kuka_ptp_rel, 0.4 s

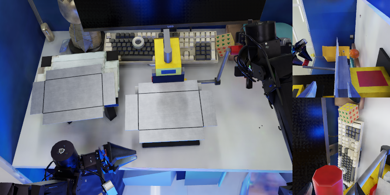R joints 11 121 140 -58 7 97, 563 -217 315, 76 1 -65, -65 -1 -76, 45. L joints -7 108 40 63 76 97, 340 93 151, 13 -99 0, 0 1 -100, 35. Camera 3 3 1011, 52 5 -85, -2 -100 -7

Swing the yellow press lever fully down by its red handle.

R: PTP_REL {A1 0.01, A2 -0.40, A3 -1.02, A4 0.87, A5 0.07, A6 -0.05}
R: GRIP(0.0)
L: PTP_REL {A1 0.00, A2 -0.04, A3 -0.03, A4 -0.10, A5 0.00, A6 0.05}
L: GRIP(35.2)
